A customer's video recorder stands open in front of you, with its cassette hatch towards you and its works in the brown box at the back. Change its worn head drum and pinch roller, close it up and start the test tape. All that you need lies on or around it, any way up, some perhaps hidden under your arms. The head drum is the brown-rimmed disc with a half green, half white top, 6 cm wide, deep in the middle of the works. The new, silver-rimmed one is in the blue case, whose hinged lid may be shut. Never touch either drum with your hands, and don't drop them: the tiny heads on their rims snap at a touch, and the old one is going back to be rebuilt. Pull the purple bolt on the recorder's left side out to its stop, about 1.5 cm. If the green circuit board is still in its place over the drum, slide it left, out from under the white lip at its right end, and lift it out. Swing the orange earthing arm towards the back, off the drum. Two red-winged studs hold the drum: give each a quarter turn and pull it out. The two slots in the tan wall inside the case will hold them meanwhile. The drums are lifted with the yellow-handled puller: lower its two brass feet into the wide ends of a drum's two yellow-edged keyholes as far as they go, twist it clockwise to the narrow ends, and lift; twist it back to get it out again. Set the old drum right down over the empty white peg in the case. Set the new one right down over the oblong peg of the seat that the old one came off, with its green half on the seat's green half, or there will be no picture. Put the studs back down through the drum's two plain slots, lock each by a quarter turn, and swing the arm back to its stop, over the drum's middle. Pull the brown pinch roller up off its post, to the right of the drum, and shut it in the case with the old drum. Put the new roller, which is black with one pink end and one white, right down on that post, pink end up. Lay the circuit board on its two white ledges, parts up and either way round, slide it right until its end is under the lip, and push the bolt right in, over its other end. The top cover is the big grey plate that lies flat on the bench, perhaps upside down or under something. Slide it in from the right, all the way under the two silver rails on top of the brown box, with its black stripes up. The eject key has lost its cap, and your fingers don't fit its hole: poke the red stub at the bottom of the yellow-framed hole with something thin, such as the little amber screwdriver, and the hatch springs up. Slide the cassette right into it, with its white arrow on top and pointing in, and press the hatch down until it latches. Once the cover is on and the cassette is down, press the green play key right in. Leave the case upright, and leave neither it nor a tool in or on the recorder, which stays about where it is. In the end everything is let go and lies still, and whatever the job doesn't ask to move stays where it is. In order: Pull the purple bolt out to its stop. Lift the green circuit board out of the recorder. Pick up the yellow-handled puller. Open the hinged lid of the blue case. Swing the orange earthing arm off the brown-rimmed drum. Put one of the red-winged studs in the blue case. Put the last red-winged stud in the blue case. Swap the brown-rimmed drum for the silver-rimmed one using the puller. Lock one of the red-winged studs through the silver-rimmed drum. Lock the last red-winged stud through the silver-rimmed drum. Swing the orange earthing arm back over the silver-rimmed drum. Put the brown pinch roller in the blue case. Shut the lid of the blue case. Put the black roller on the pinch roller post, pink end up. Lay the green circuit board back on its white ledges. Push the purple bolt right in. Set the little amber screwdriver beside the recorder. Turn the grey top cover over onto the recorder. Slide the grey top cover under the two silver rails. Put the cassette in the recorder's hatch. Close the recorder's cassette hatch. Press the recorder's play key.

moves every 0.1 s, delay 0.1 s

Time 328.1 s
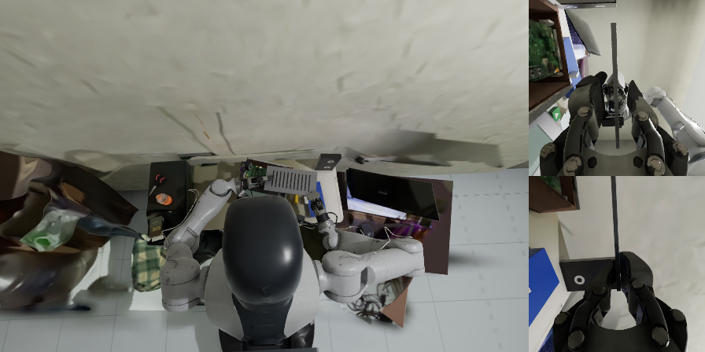C573 R551788318463501593501400501004e621727244 L505788335597499522499400500023e410757255

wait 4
L485500496501500501505
L471499492502499501505
L465498492502498501500
L475495488508496504505
L482492484514493506505
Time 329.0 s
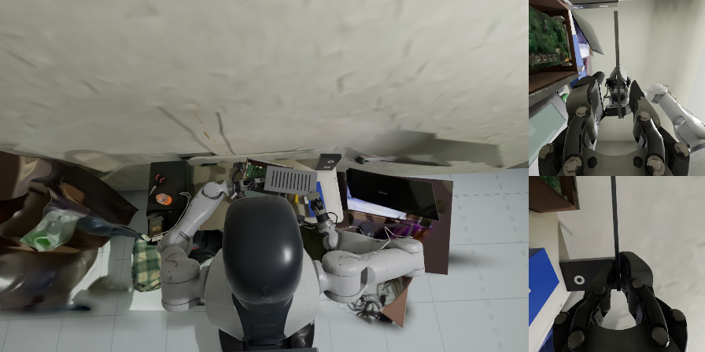C573 R552788318463501593501400501004e621727244 L494788333597501525503400496028e403756251

R513508500500501499496 L490490482516493506507
R526515500500502498496 L494492483515493506505
R523515500499502498496 L498493489509495503500e493501480
R523515500499502498496 L498493489509495503500e495501479
R528517500500503498496 L497491489513493505500
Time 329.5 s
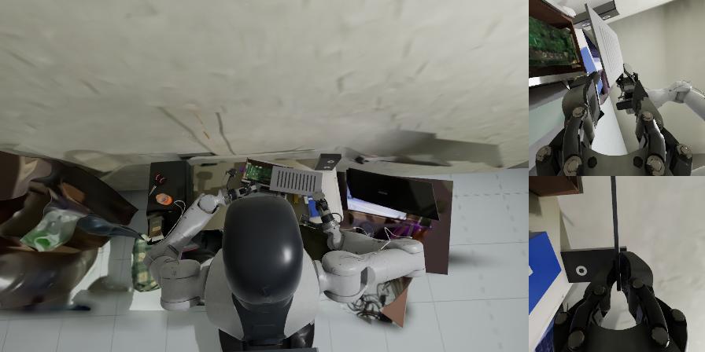C573 R559792318465501594501400501004e622727243 L490785326593504537515405473035e394755238

R522515500500503498496e500505492 L498493490509496504500
R521515500499502499496e500510477 L498494490510495504507
R527519499499503499496 L496491489514492505507
R526518497499504498496 L498494489509496503500
R525518495499504499496 L498494490509496504500
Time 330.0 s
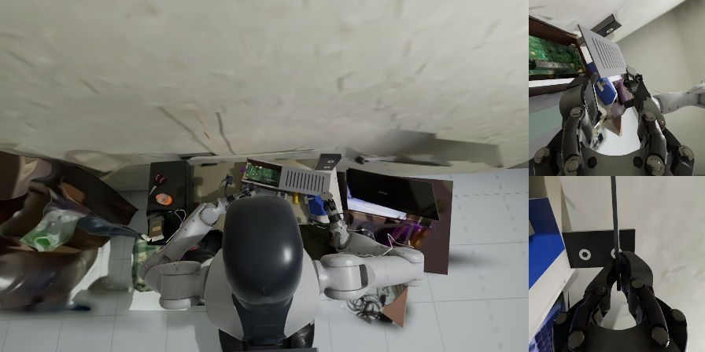C573 R571799319468501595498400500004e621730235 L488782321588503548527414456041e390754228

R528519498499503499496 L495491490513493506500
R526516498499504499496 L498494489509495503500
R511509497 L497494489510495503506
R502503498 L496491488514492506506
R501502499 L496491484515491507506
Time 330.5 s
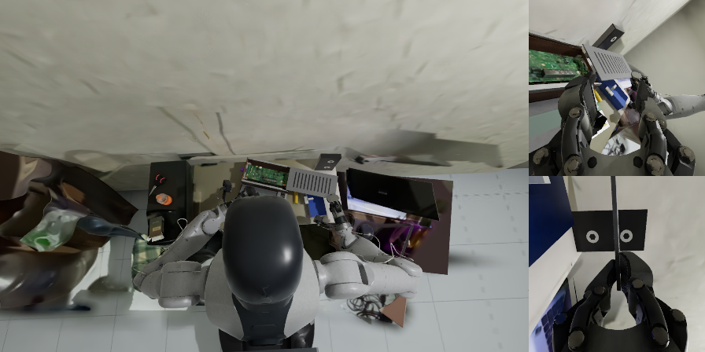C573 R579804319471502596497400501004e619735226 L486779316582500558540428443045e389753220

L496491484516492506500
Re497504489 L495492486514493505500
Re497504487 L496493488511494505500e504499480
R503501499 L497494490509495504500e504500483
L498495496505496501500
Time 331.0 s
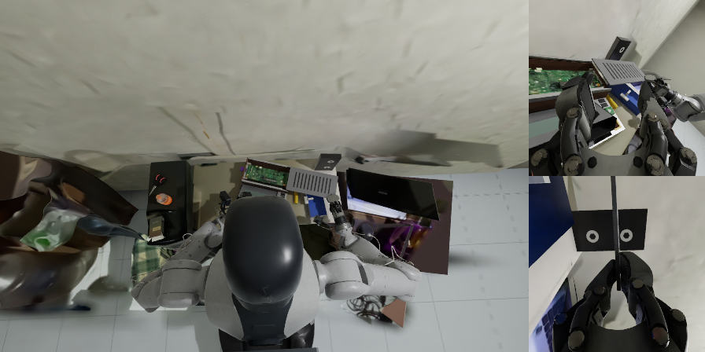C573 R579804318472502596497400501004e618736223 L484776309574493567555449434049e389751210

L498496497505497501500
Re496504488 L498494496506497502500
Re495505486 L498495495506497502500
L498495495506497502500
L498496495506496502500
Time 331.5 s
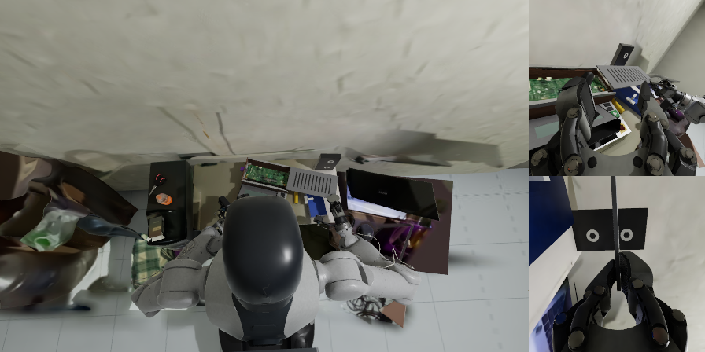C573 R580804319472502596497400501004e617737221 L483774307571488570560458432049e390751207

L499496496504497501500
Re496504490 L501498498
Re496504490 L501498500
L501498500
L501498500
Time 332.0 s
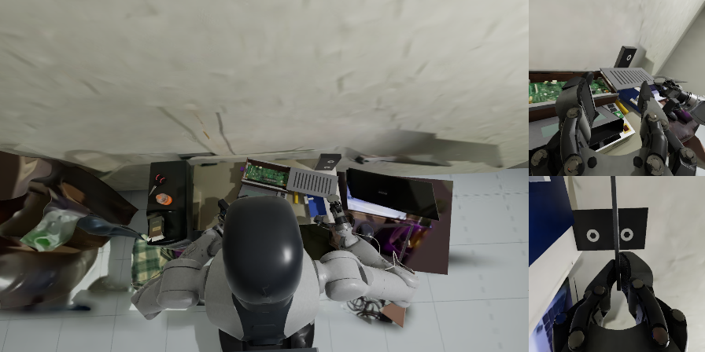C573 R580804319472502596497400501004e617738219 L482773306569487571563463432049e390751205

L501498500
hold
hold
hold
hold
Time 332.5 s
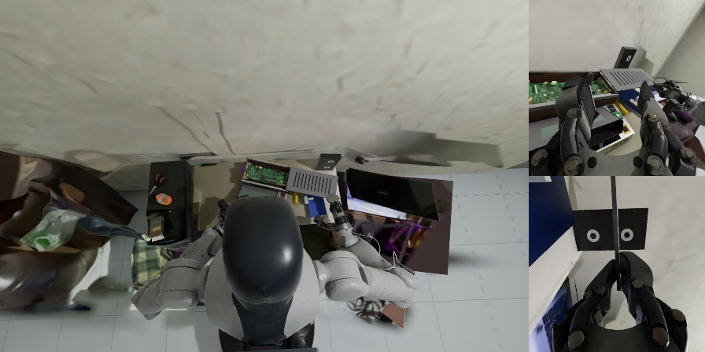C573 R580804319472502596497400501004e616738218 L482773306569486572563462432049e390751205

hold
R499507500
R498513500
R497513501
R496511501e487515490
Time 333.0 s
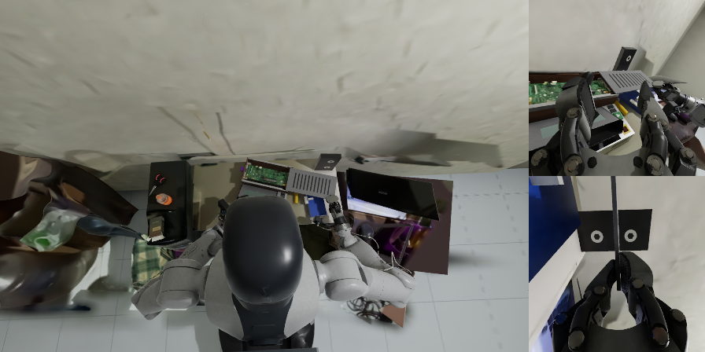C573 R579807319472501596497400501004e614741218 L482773306569486572563462432049e390751205

R492509501e487514487
R489504502
R487503502
R486502503
R482502504499500501496e487512491
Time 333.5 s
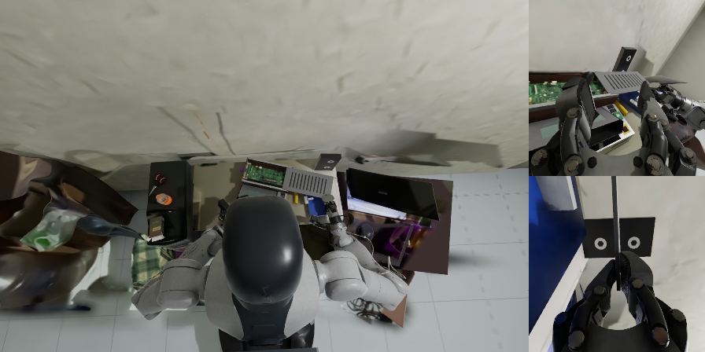C573 R574809320472501596497400500004e609747214 L482773306569486572563462432049e390751205

R479503504e484515490
R478503503500501502496
R477503504
R476502505
R478501505500499501496
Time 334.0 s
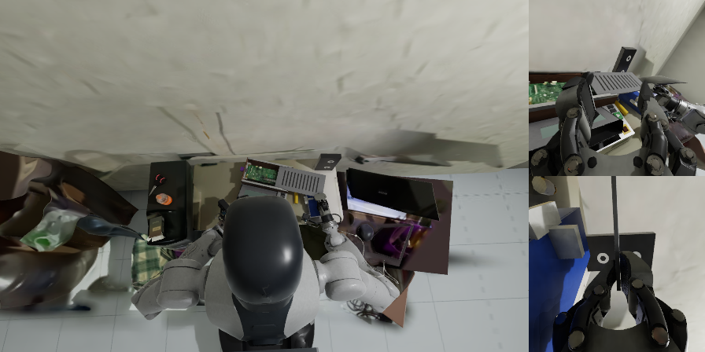C573 R564810322472501596498400500004e603752212 L482773306569486572563462432049e390751205

R481501504
R489501502e490507496
R491501502e490507495
R491501502
R491501502
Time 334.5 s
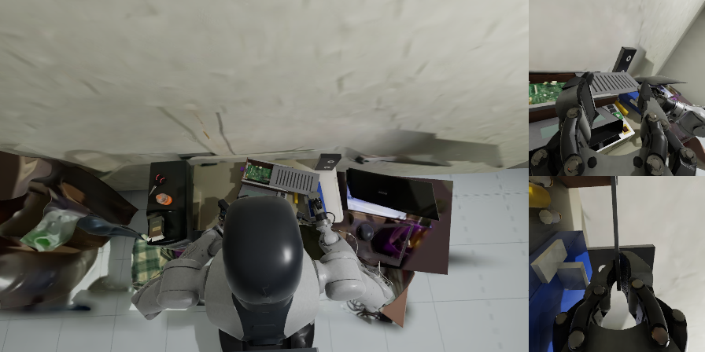C573 R557810324471500596499400500004e599756211 L482773306569486572563462432049e390751205

R492501502
R493501502500500501496
R493501501
R493500502
R494501501
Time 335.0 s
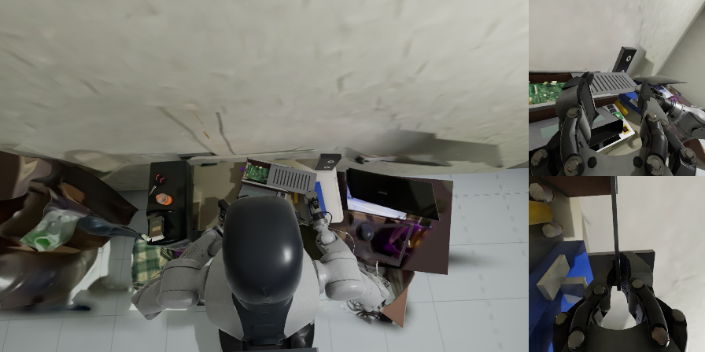C573 R553810325471500596500400500004e597758211 L482773306569486572563462432049e390751205

R496501500
R498501500
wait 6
R500500498499500500514
R501500497499500500511
R506499483500500500508
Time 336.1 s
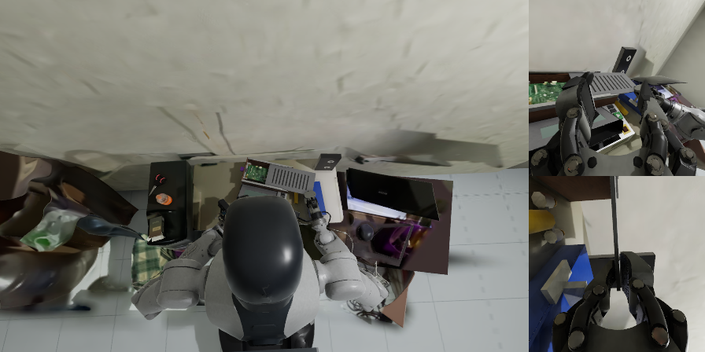C573 R551810325471501596500400501010e597758211 L482773306569486572563462432049e390751205

R511499470
R511501469
R510484488494502500495
R511466505489504501494
R510468513487504502495
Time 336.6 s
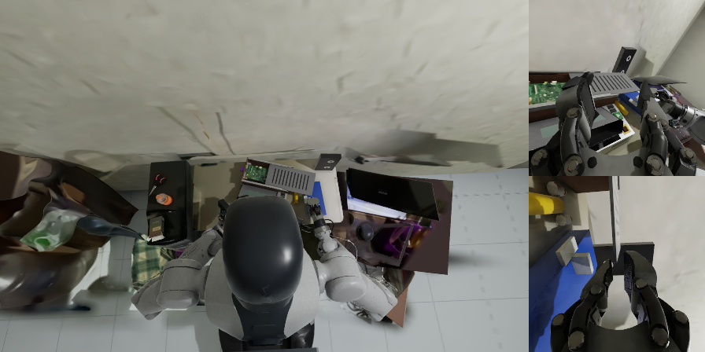C573 R556807316474507596501400508011e602751205 L482773306569486572563462432049e390751205

R510484513485505501500
R511493514485505501500
R511495516485505502500
R513496517485505501500
R512494518485505501500
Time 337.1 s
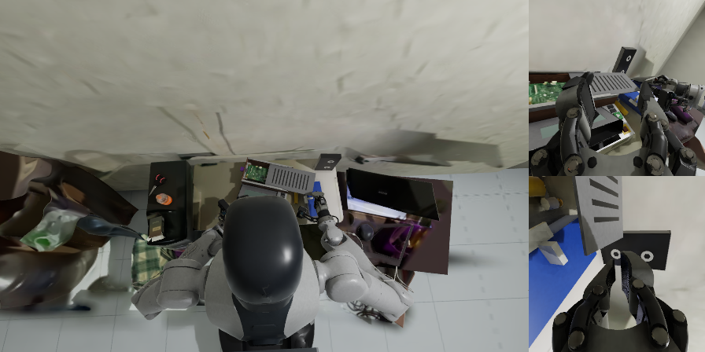C573 R561803323483536592507407537006e610743208 L482773306569486572563462432049e390751205

R512498518485506501500
R512501519486506501500
R509513516489505501493
R506523514492504501493
R504527508493503501500
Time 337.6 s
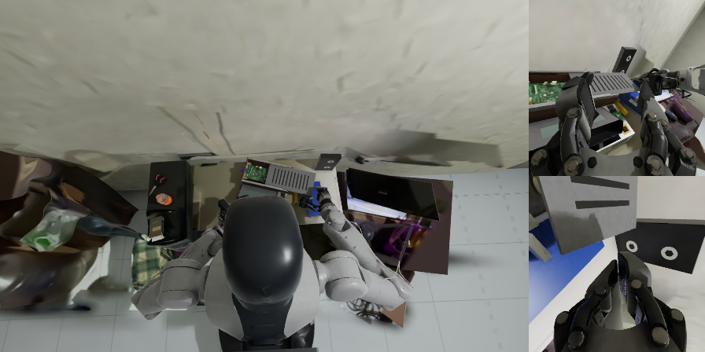C573 R566808330490559580513421560000e611745215 L482773306569486572563462432049e390751205

R495513508497502501500
R485504507
R475500508
R468501507
R500500500500500500500
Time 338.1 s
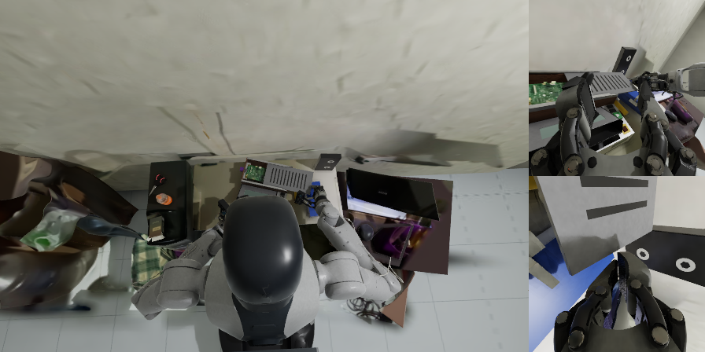C573 R563812333493562578515423562000e606752218 L482773306569486572563462432049e390751205

R500500500
R496500501
hold
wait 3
R505502503499501499500
R509505506498501499500
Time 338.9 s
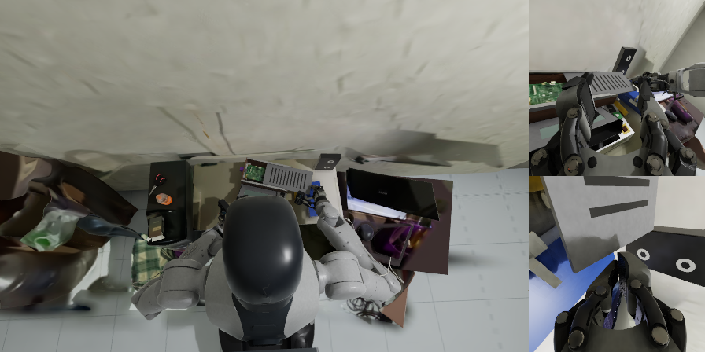C573 R563813333493562578515424563000e606752219 L482773305569486572563462432049e390751205

R507507509497502499500
R504507510497502499500
R497503508
R494501505
R492501503
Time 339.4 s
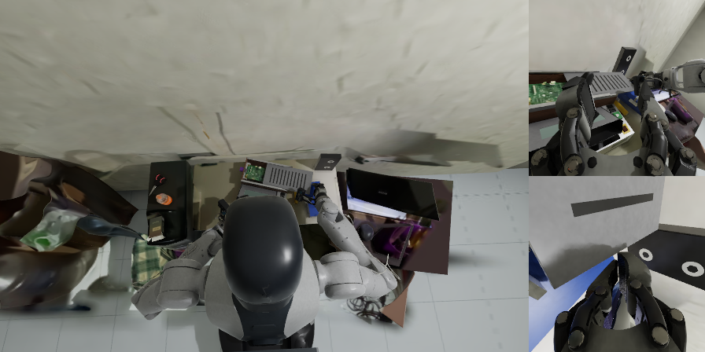C573 R564815337496565575515426565000e604755222 L482773305569486572563462432049e390751205

R491501502
R490501502
R490500502
R491500502
R494500501
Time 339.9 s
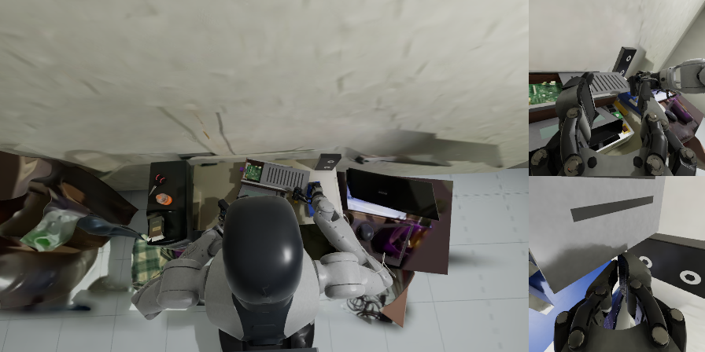C573 R560815338496566575515426565000e601757223 L482773305569486572563462432049e390751205

R495501501
R495501501
R493500501
R493500501
R495500501
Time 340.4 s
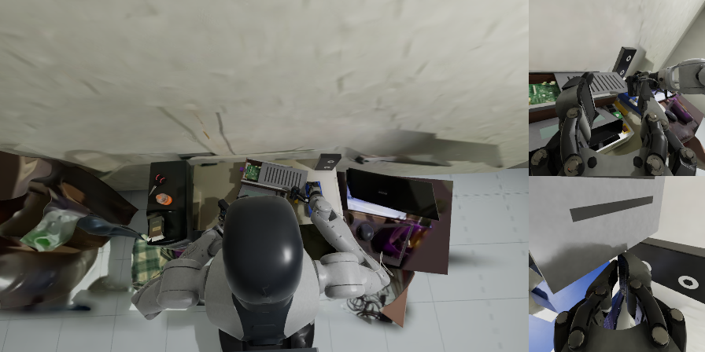C573 R557815338496566575515426565000e600758224 L482773305569486572563462432049e390751205

R498500500
hold
hold
hold
R488501502
R476501505
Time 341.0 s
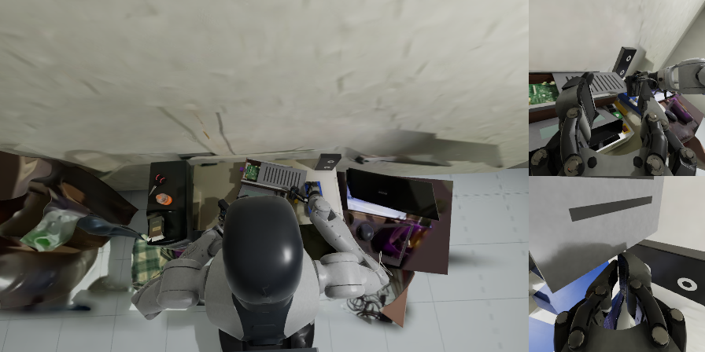C573 R556815339496566575515426565000e598759225 L482773305569486572563462432049e390751205

R469500507
R472499507
R480499505
R484499504
R487500503
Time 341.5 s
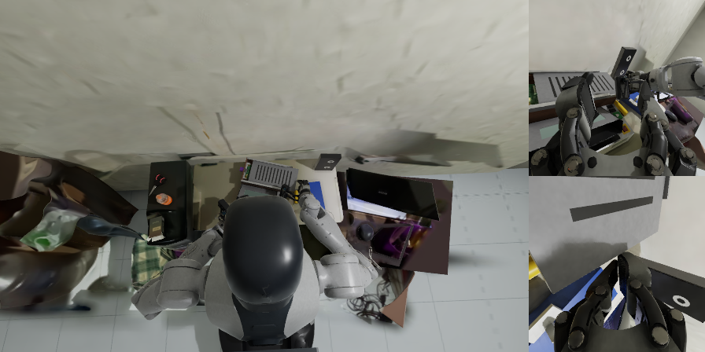C573 R544815341496566575515426565000e591764229 L482773305569486572563462432049e390751205

R487500503
R489500503
R491500502
R493500501
R494500501
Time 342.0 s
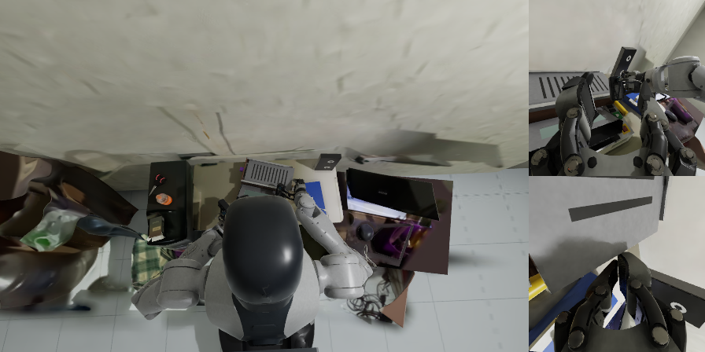C573 R539815342496566575515426565000e587766231 L482773305569486572563462432049e390751205

R493500502
R493500502
R494500501
R497500501
hold
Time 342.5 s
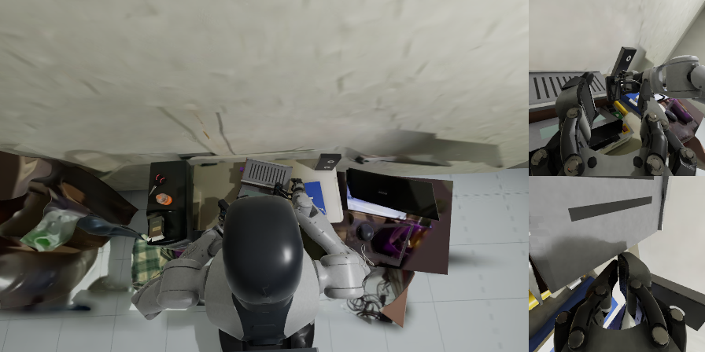C573 R537815343496565575515426565000e586767231 L482773305569486572563462432049e390751205

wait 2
R510488498500501501514
R521476496500501501509
R527475500501506506524
R525481504501511512518
R523488505500513514535
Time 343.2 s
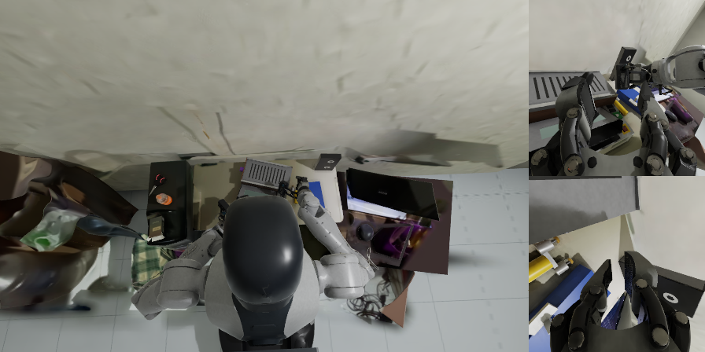C573 R543808343495565576524427564019e589766229 L482773305569486572563462432049e390751205

R521491506500513514526
R520492506501513515532
R520491506501513515520
R520492505501513514523
R520492505501513514514
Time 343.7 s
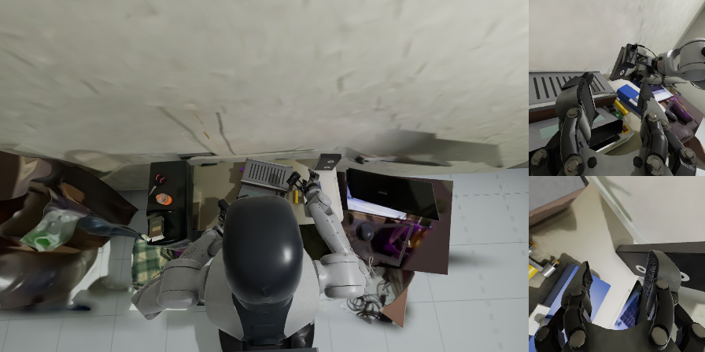C573 R553803346496563577556438554067e586767224 L482773305569486572563462432049e390751205

R519492505500513515520
R519491506501513515514
R520491506501513515520
R520492506501513515514
R521492506501513514520
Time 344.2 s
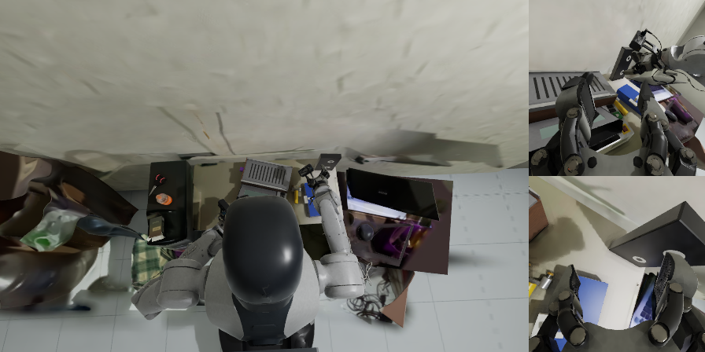C573 R563799349496561579581456538097e581769222 L482773305569486572563462432049e390751205

R520493506500513514514
R520492506500513515514
R520491507501513515507
R520492506501512513500
R516493505501510511500
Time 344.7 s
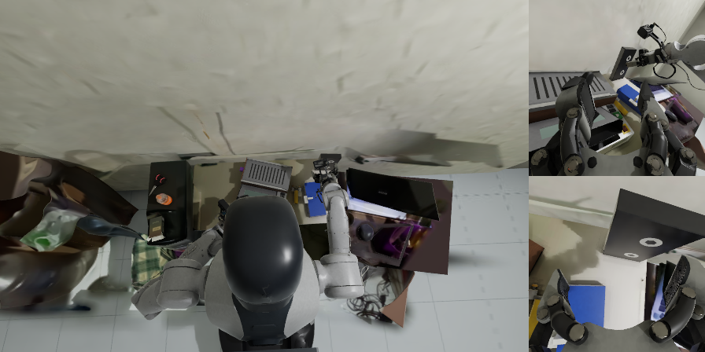C573 R572795351498560580596479518118e575771224 L482773305569486572563462432049e390751205

R513495504501508509500
R508497502500505505500
R507498502500504504500
R507497502500504505500
R508497502500505505500
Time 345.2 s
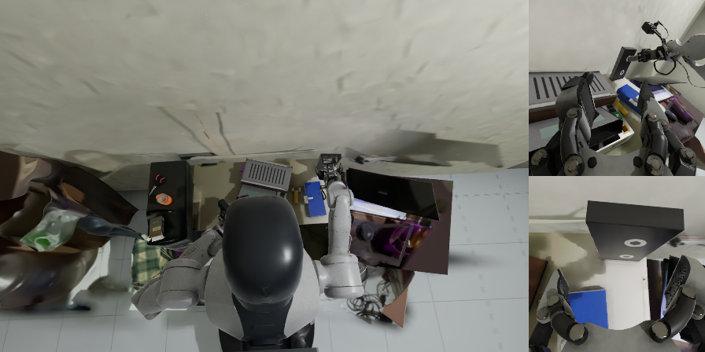C573 R576793353499559580599491508118e572772225 L482773305569486572563462432049e390751205

R508497502500505505500
R507498502500505505500
R507497502501505505500
R504498501501503503500
R503500501
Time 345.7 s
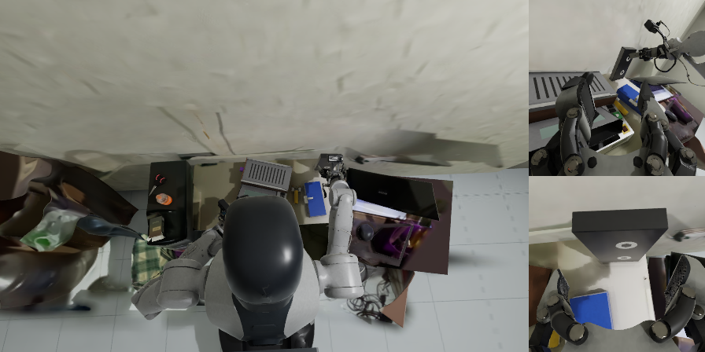C573 R579792354500559581600500500118e570772227 L482773305569486572563462432049e390751205

hold
hold
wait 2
R502508510
R501516518
R500514515
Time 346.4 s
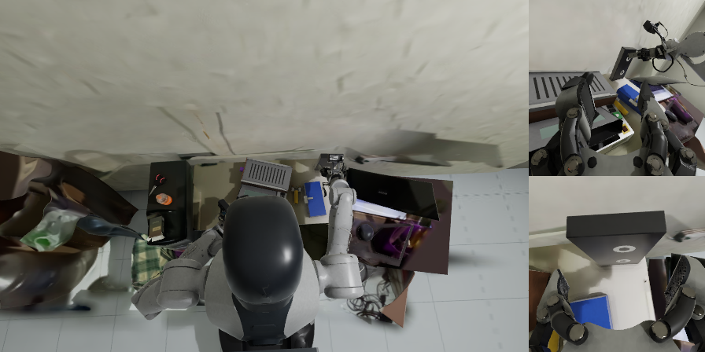C573 R580794357500558581600500499118e569772229 L482773305569486572563462432049e390751205

R500511512
R501510512
R501510511
R501507509
R500506507
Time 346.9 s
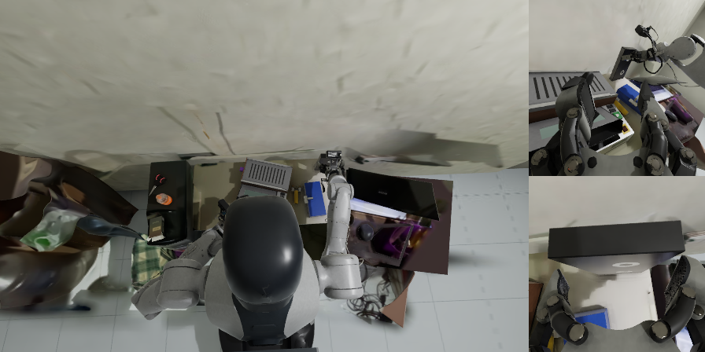C573 R580800363500559581600501499118e569772234 L482773305569486572563462432049e390751205

R500504505
R500504504
R501504505
R500504505
R500504505
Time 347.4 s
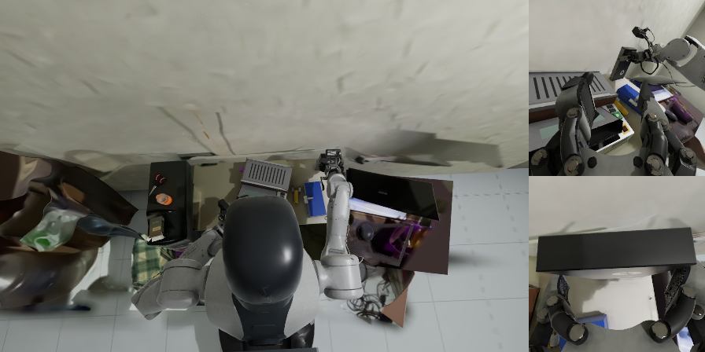C573 R580802365500559581600501499119e569772236 L482773305569486572563462432049e390751205

R500503503499500500460
R500501501499500500460
R500500500500500500460
R500500500500500500460
R500500500500500500460
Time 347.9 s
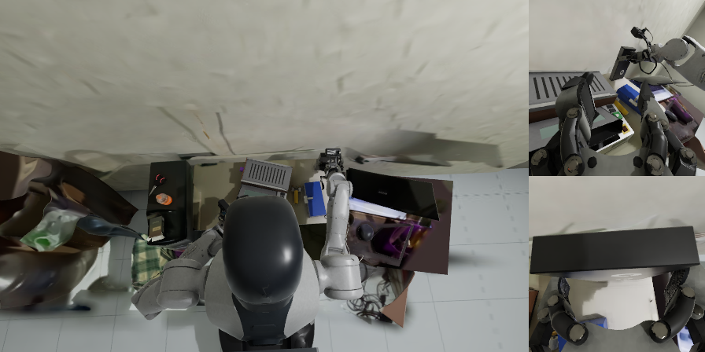C573 R580803366500559581600501499117e569772238 L482773305569486572563462432049e390751205

hold
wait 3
R500500500500500500514
hold
hold
hold
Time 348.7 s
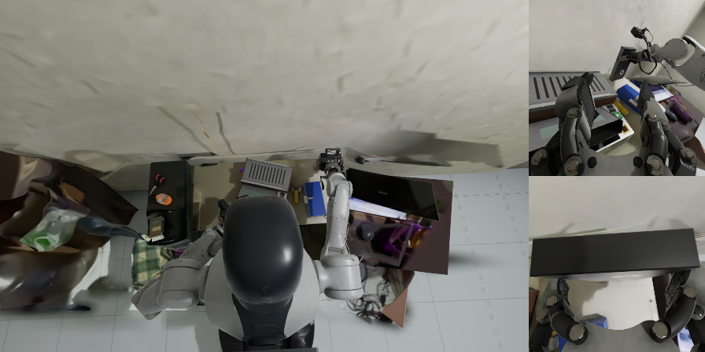C573 R580803366501559581600501499119e569772237 L482773305569486572563462432049e390751205

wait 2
R500499495505499500500
R500497491510499500500
R500499490513500500500
R499498493516500500500
R499499495516500500500
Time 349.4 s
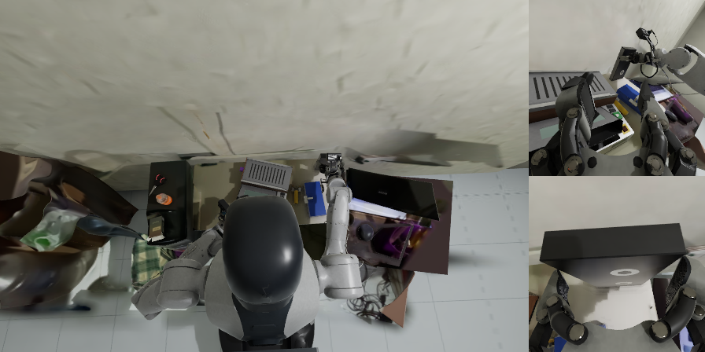C573 R580800365500544590600500500120e569772231 L482773305569486572563462432049e390751205

R500501497515500500500
R499500499515500500500
R499500499516500500500
R499500500516500500500
R499501500515500500500
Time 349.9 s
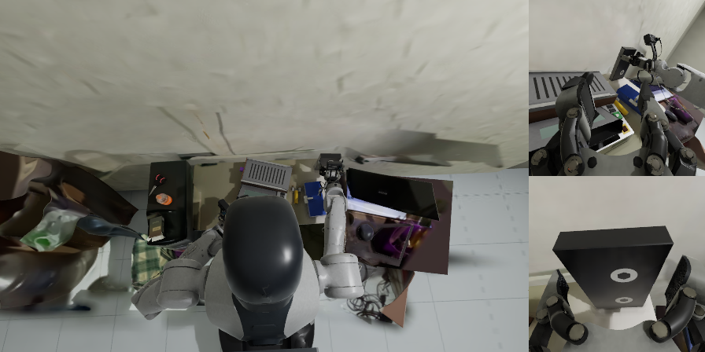C573 R581796365501513599600500499120e567773226 L482773305569486572563462432049e390751205

R498501503509499501500
R498503506
R499500508502500500500
R499499507
R499500504500500500460
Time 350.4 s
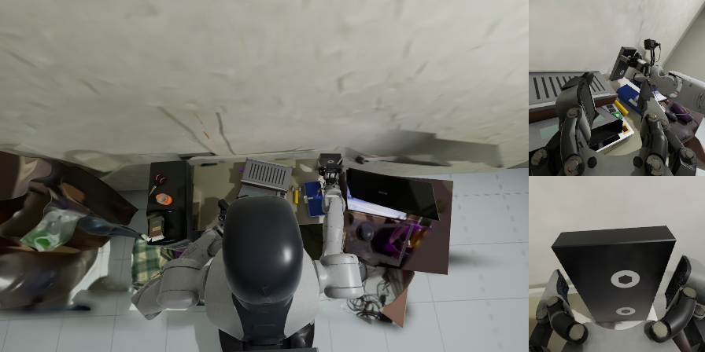C573 R580797367500501600600501500120e567773229 L482773305569486572563462432049e390751205

R500499502500500500460
R500500500500500500460
R500500500500500500460
R500500500500500500460
hold
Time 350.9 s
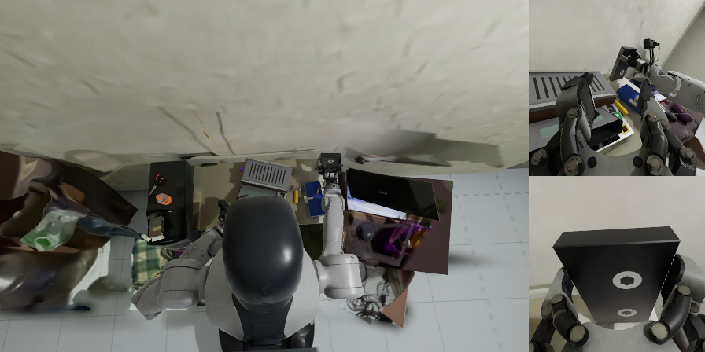C573 R580797367500501600600500500110e567773229 L482773305569486572563462432049e390751205

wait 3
R498488496501499497490
R497476492501499495490
R493474486502498489490
R488479482503497483490
R485485479503496481490
R485485479503496481490
